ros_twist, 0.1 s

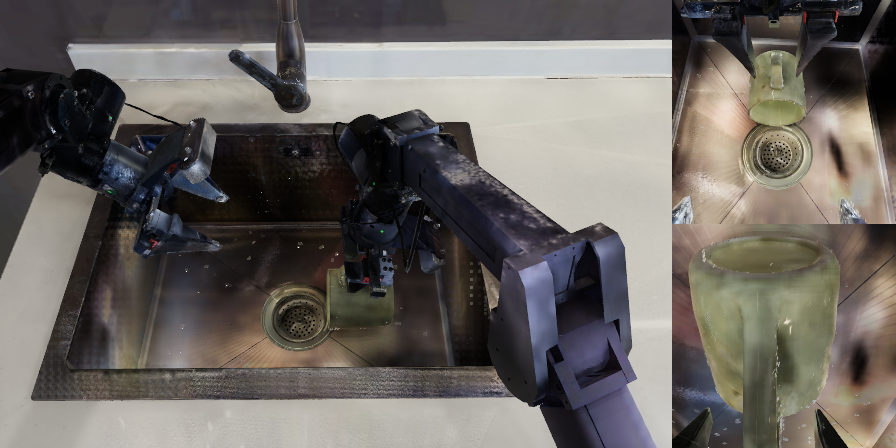R 471 -69 117, -5 25 -97, -100 -2 5, 50. L 477 99 230, -3 -74 -67, -100 0 6, 70. Camera 74 -37 756, 60 -2 -80, -3 -100 0

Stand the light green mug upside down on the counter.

right_twist: {linear: {x: 0.005, y: 0.002, z: -0.009}, angular: {x: 0.00, y: 0.00, z: 0.00}}
right_gripper: {position: 0.050}
left_twist: {linear: {x: -0.002, y: 0.005, z: 0.000}, angular: {x: 0.00, y: 0.00, z: 0.00}}
left_gripper: {position: 0.070}
